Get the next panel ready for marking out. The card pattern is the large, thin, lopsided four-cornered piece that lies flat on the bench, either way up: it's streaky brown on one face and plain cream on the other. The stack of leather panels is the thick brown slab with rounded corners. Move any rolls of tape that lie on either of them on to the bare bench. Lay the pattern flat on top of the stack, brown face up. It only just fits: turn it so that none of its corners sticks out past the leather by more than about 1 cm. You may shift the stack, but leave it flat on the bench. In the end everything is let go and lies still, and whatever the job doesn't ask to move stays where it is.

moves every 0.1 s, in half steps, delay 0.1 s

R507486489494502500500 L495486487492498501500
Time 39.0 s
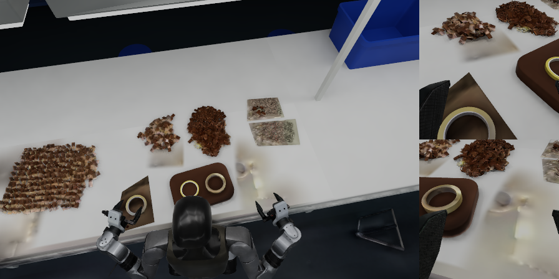C561 R556755327461526588592504540082e547759257 L419757322531528591595498468082e437764257

R513472478489504500500 L490470474485496499500
R522450462480506499500 L482446451473492502500
R527438452477506500500 L480432439468490499500e439408446
R533428445473508502500 L476422430463486497500e442382441
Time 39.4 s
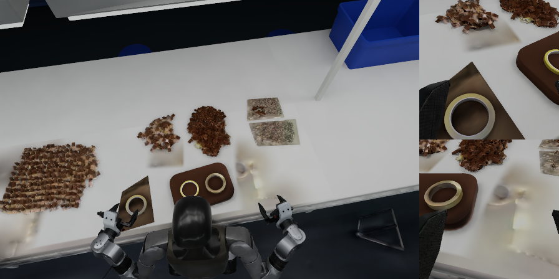C561 R559750323463535586593507537082e551753255 L416752316528541587596495471082e431757253

R536424442472510504500e539396462 L476416430464486494500
R534432449477512502500e525398463 L476422441473486495500
R527438458484510502500 L477432449480488497500
R516458479494506502500 L485456471490492497500
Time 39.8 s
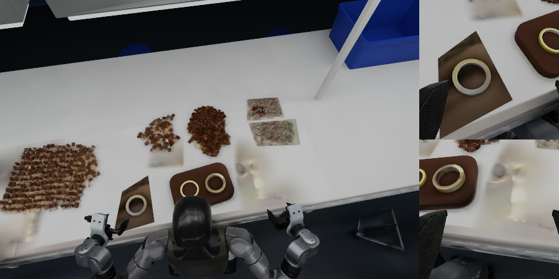C561 R565739313467551579594513531082e558737249 L412740304523561576597488480082e423737244

R510476492 L491474488e505470490
R506490498 L496488500e504490494
R504494499 L496492500
R504494499 L496494500
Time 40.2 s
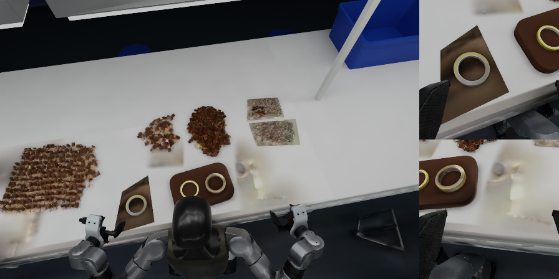C561 R566736311467552579594515530082e558733248 L411737302523563574597486482082e423731243

R504494499 L495494498
R504496499 L497496497
L497498499
hold
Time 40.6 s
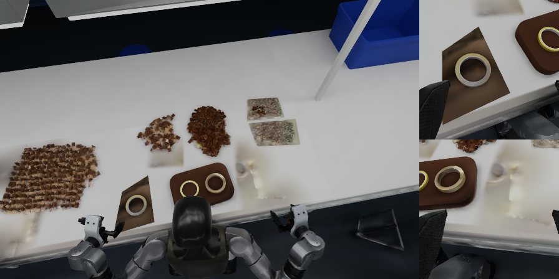C561 R566735311468552579595514529082e559732248 L411736302522563575598487483082e424731242

hold
hold
hold
hold
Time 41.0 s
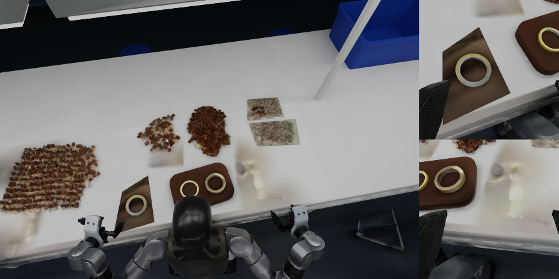C561 R567735311468552579595514529082e559733248 L411736302522563575598487483082e424731242

R483514517499496496460
R468526533495490493460
R440548557492484490466
R424564571487480488485
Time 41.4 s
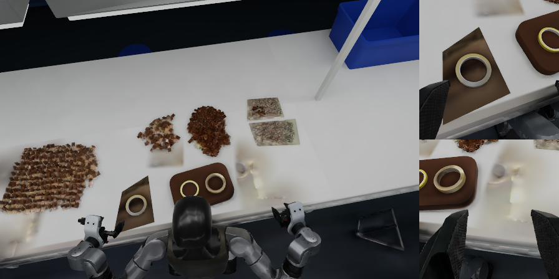C561 R563738315467553578594511532044e560735251 L411736302522563575598487483082e424731242

R409578583484476487495
R404586587481476484500e539520594
R400592586479476484500e531508601
R395594584477474485500
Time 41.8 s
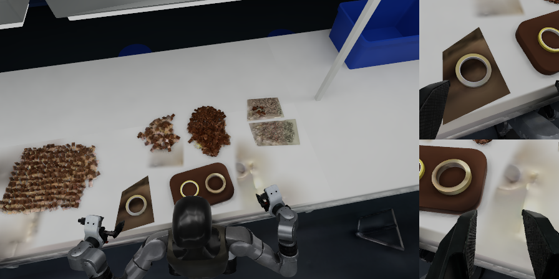C561 R549749332463561570590504544034e567740267 L411736302522563575598487483082e424731242

R394592587480472486500
R398596587477474485500
R403596583477476485500e489480630
R410596578479478484500e465498630
